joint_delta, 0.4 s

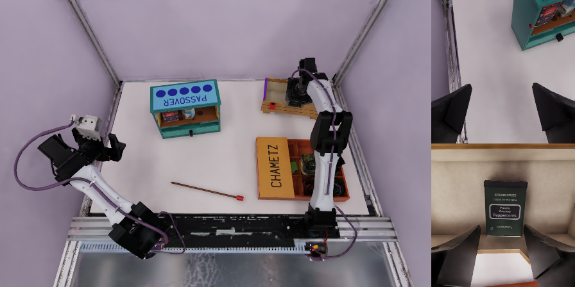R joints -1 139 126 -46 5 7, 566 -319 73, 50 -8 -86, -16 -99 0, 65. L joints 52 58 56 -44 54 41, 246 419 242, 89 -18 -43, -20 -98 1, 90. Camera -159 29 954, 49 3 -87, 1 -100 -2

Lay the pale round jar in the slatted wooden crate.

R559286226690540525506
